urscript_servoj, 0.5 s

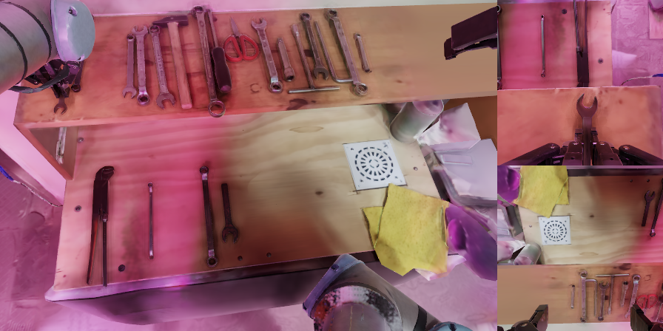R joints 44 -126 111 -94 -69 -40, 375 -372 583, 48 1 -87, 2 100 3, 88. L joints 74 -74 98 -114 -90 -13, 586 278 309, -1 0 -100, 5 100 -1, 10. Camera 71 1 902, 45 -13 -88, -14 -99 7
servoj([0.7656, -2.2061, 1.9287, -1.6416, -1.2094, -0.7011]) # right
rq_move(0) # right
servoj([1.2917, -1.2860, 1.7168, -1.9841, -1.5749, -0.2196]) # left
rq_move(226) # left

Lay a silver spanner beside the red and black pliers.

servoj([1.2829, -1.3467, 1.6985, -1.9063, -1.5713, -0.2285]) # left
rq_move(255) # left
